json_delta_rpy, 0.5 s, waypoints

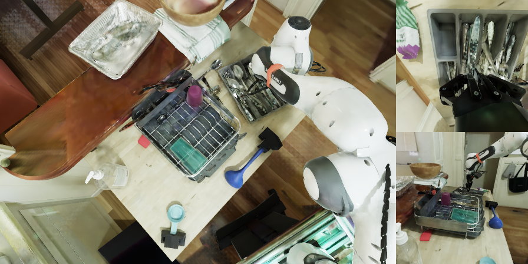R 711 -269 69, 0 3 -100, 4 100 3, 11. Camera 442 217 915, 23 -13 -97, -49 -87 0

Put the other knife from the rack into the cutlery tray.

{"arm": {"position": {"x": 10.6, "y": -7.5, "z": -20.5}, "rotation": {"roll": -1.8, "pitch": 0.1, "yaw": 0.8}, "grip": 0.00}}
